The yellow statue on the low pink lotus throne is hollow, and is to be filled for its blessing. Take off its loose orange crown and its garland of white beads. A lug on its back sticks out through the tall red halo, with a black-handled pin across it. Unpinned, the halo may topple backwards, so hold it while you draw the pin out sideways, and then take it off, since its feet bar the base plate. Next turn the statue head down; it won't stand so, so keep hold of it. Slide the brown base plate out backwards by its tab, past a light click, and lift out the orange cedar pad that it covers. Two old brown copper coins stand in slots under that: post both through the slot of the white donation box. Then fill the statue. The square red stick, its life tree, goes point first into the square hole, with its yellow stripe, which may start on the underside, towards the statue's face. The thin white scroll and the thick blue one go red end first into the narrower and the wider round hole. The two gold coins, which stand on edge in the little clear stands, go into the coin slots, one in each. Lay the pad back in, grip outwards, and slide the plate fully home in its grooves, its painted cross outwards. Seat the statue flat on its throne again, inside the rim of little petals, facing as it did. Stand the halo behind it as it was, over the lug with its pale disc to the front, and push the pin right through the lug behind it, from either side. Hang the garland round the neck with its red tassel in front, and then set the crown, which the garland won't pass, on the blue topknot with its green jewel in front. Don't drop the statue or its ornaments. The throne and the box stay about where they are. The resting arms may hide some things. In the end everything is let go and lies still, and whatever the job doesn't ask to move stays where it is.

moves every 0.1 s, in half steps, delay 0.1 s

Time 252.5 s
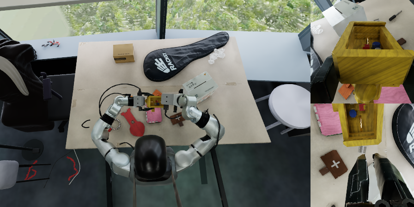C570 R520706330464588532508468595013e562681286 L492713329594530514503535406062e428704282

R504538538489510515518 L457466452508502496490
R500548540489512519510 L463468448506504500490
R494546542489516523500 L484478463
R488548545487520525500 L497488484
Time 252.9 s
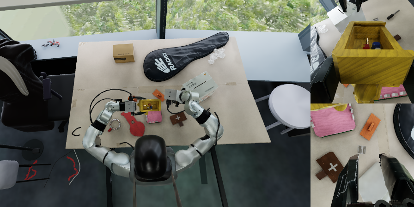C570 R520714336459586530517475595026e562684288 L486709322594530514502538408062e423702276

R488534531489514519500 L500496496
R488532529489518517500
R482540531489522519500
R474556537485530521500
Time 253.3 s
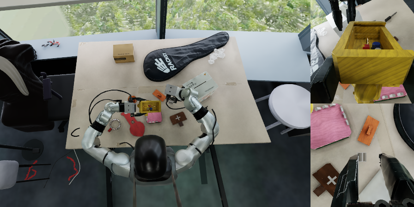C570 R517723342453584528530485594026e559690291 L487708322595529513501539408062e422702275

R474558535485534521500
R476560533489534517500
R478558529491532514500
R481546523495526510500
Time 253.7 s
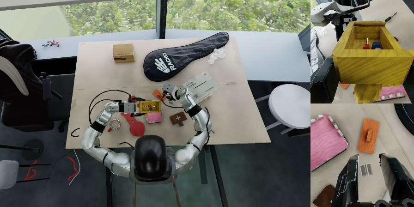C570 R513735348451582531549496587026e554698295 L486708322595529513502538408062e422702275

R483536519498520506500
R485530515498516506500
R487524511498512504500
R489520509498510504500
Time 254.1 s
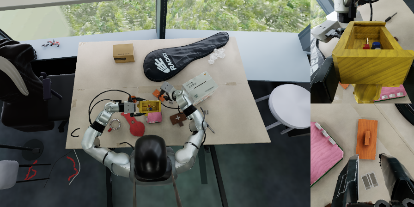C570 R511743351453581535559499580026e550703296 L486708322595529514502538408062e422702275

R490514507500506504500
R490512505500504504500
R488508505502504504500
R488508505
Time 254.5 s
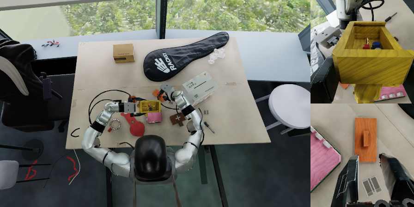C570 R510746352454581536563500578026e548705296 L486708322595529514502538408062e422702275

R488508503500504502500
R488506503
R490500501
R494498500
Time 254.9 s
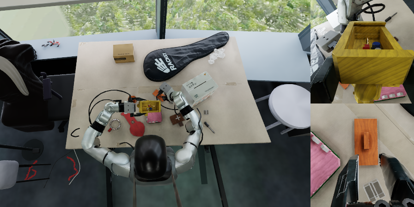C570 R510748353455581537565501576026e547707296 L486708322595529514502538408062e422702275

R492494500
R492494500
R492494500
R492492500
R492494500
R492494500
R494494500
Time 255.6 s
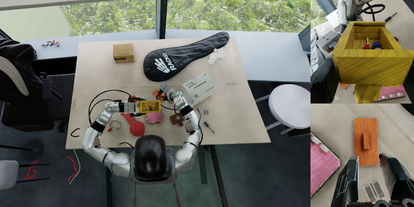C570 R509748353455581537564501576026e547707297 L486708322595529514502538408062e422702275

R496496500
hold
hold
hold
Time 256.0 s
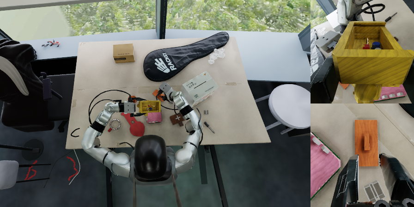C570 R509748353454581537564501577026e545707297 L486708322595529514502538408062e422702275

R489524511500502502500
R479550523
R481558527
R491550524502504496500
R501536518502504494500
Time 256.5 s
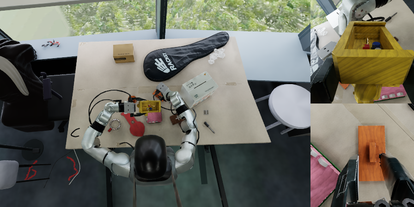C570 R504755356452580537564503576026e540709298 L486708322595529514502538408062e422702275

R501526512
R508516508
R506508502
R504504500
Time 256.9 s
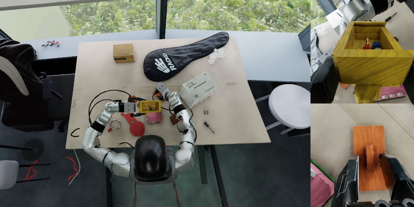C570 R504758357454580538566502576026e537709298 L486708322595529514502538408062e422702275

R504504500
R502504500500500498473
R504504500500500498473
R502502498500500498486
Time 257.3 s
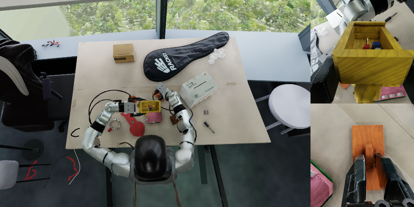C570 R504758358454580538566502576008e537709298 L486708322595529514502538408062e422702275

R502502498500500498492
R502502498500500500492
R504504500500500500492
R504486500
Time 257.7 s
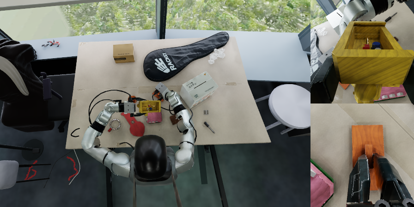C570 R504758357454580538565501576008e537709298 L486708322595529514502538408062e422702275

R502468500
R496438498
R492414498
R490436497
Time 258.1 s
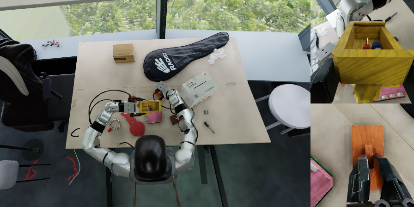C570 R505750358456581539565499576008e539707299 L486708322595529514502538408062e422702275

R492470496
R492492498
R492492500
R494492500
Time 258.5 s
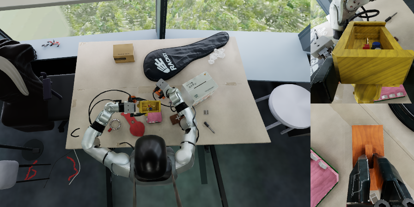C570 R505747358455581539565500576008e540704299 L486708322595529514502538408062e422702275

R494494500
R494494500
R496496500
hold
hold
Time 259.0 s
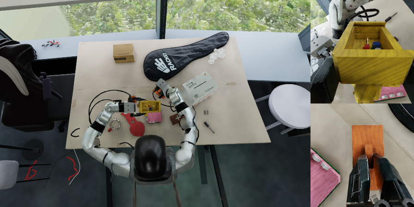C570 R504746357454580538565501576008e540704299 L486708322595529514502538408062e422702275

hold
hold
R518460499504494498492
R536422498508486498492
R536394494514476499492
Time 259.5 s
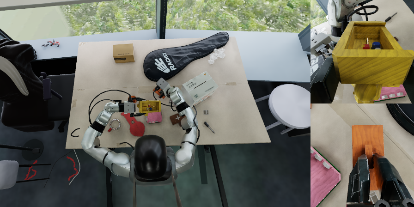C570 R508737358452579540562498579008e543700299 L486708322595529514502538408062e422702275

R523394485514472499492
R509392478514470501492
R499390476516468503492
R486398467516466505492
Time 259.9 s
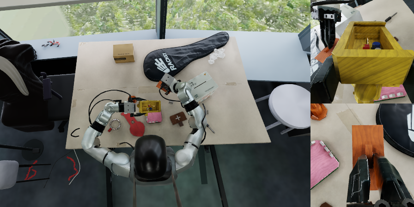C570 R509716354444574537546491588008e550691297 L486708322595529514502538408062e422702275

R476402463518466507492
R463414452517466511492
R459420448517466515492
R455434439517466517492
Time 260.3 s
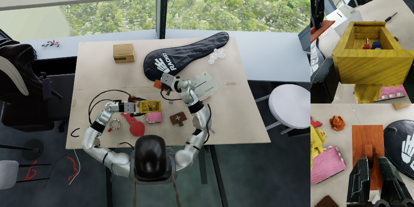C570 R504703347434568533530484594008e553686295 L486708322595529514502538408062e422702275

R457444438519468519492
R472466456513478515492
R476478455511480517492
R473482444515478519492
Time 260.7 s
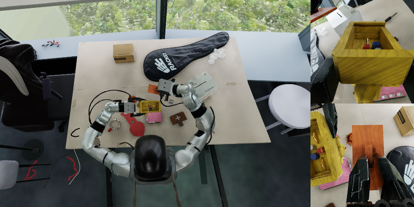C570 R498696338424559526516478596008e556688293 L486708322595529514502538408062e422702275

R476490427517472523492
R478492423519472523492
R487492445515482519492e521540483
R491496453513486517492e517538483
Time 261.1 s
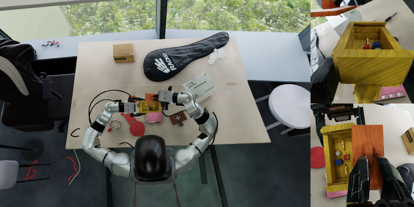C570 R494696325414548518504471596008e561694289 L486708322595529514502538408062e422702275

R498502462511488515492
R502506464511490513492
R502500468511490513492
R501502476507494510492
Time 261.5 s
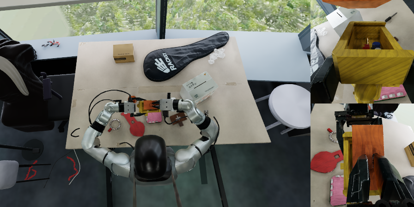C570 R493697318410541514498465594008e564699286 L486708322595529514502538408062e422702275

R503500488504498506492
R502504500
R502512508
R499518512
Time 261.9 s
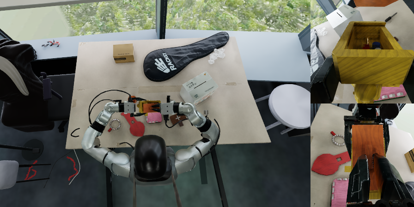C570 R493697316408538512497463593008e565701285 L486708322595529514502538408062e422702275

R499522514
R499522514
R501518514
R503512512
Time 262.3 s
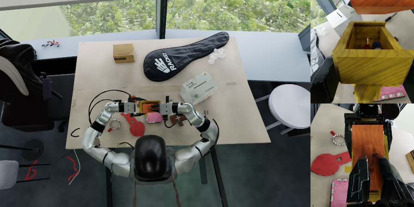C570 R492700316408538512496463593008e564702285 L486708322595529514502538408062e422702275

R505508510
R505506510
R506506508
R506506508
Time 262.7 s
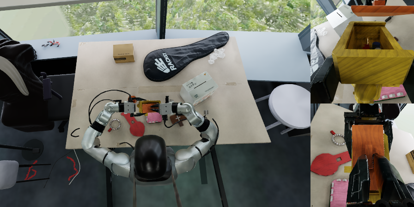C570 R492700317408538512497463593008e564703285 L486708322595529514502538408062e422702275

R504504508
R502502506
hold
hold
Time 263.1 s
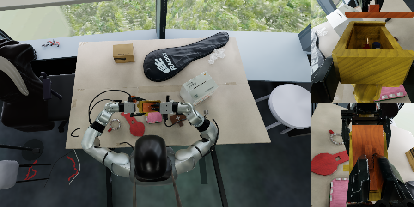C570 R492701318408538513498464593008e564703284 L486708322595529514502538408062e422702275

hold
R500506502
R498512504500500502492
R498514506
R496514508
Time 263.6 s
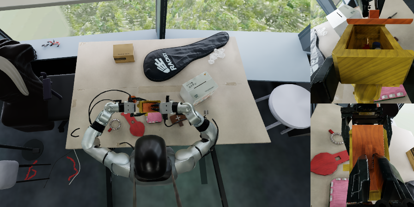C570 R492703318408537513499464593008e564704284 L486708322595529514502538408062e422702275

R496512508
R496510506
R498506506
R500502506
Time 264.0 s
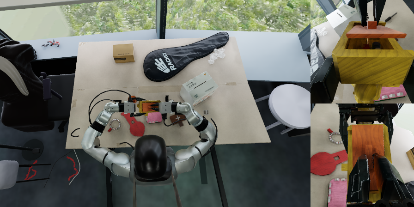C570 R491704319408537513499464593008e564705285 L486708322595529514502538408062e422702275

R500502506
R500502502
R504504500
R510504499
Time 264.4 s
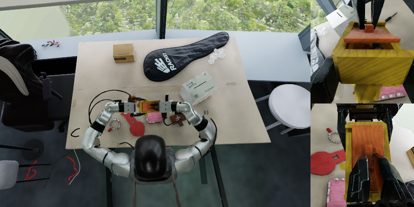C570 R491705320408537513499464593009e564706285 L486708322595529514502538408062e422702275

R506504498500500496492
R504500502500504492492
R500506504501508482492
R498510506501512476492
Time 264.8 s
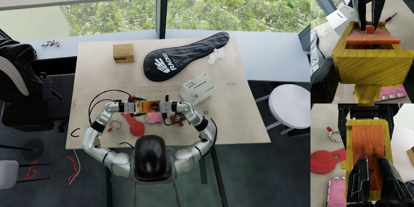C570 R492705320409540514498464593009e563705285 L487708322595528514502538408062e422702275

R498512506501512474492
R496514504499510476492
R496512504499508484492
R496510504498504492492
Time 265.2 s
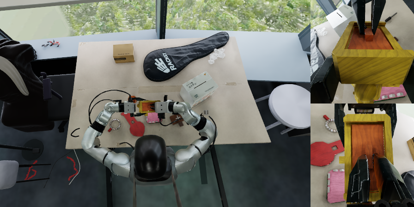C570 R491707321417552519499464593009e562701287 L486708322595529513502538408062e422702275

R496506502
hold
hold
hold
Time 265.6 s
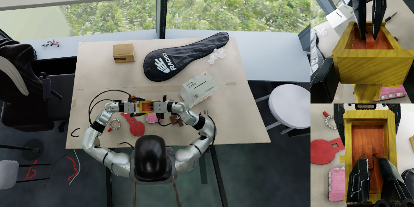C570 R490708321417553519499464593008e562700288 L486708322595529513502538408062e422702275

hold
hold
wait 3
R500500500500500500514
R500500500500500500508
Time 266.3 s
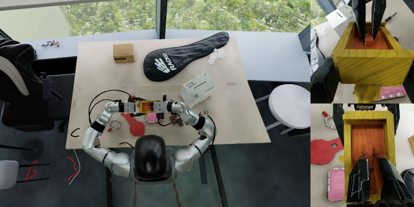C570 R490708321417553520499464593010e562700288 L486708322595529514502538408062e422702275

R500500500500500500505
hold
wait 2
R506482494
R513464487
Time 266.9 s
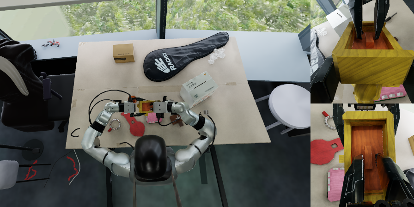C570 R490708321418553520499463593017e562699288 L486708322595529514502538408062e422702275

R519452479
R519452475
R536470464494512506525
R553490455489524509525
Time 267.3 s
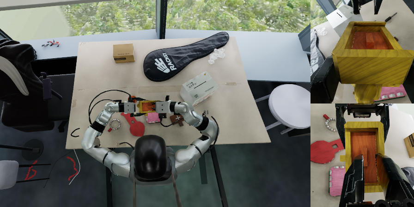C570 R495700318418552522502463593026e564697285 L486708322595529514502538408062e422702275

R546502458489522509515
R546514470493524512500
R551530481493528512500
R543528488494524508500
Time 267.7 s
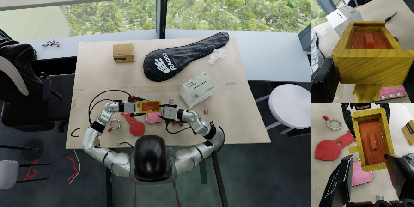C570 R505705312420549534522472594041e570701275 L486708322595529514502538408062e422702275

R536524496500522508500
R540542500495526510500
R540548500494526508500
R540542506500528506500
